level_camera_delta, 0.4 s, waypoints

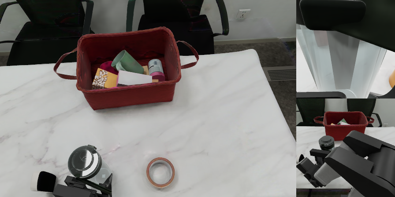R -160 712 101, 23 26 94, 97 -8 -21, 66. Camera 765, -1 88 47, 100 1 0

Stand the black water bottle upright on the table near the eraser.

R435497447505473505460
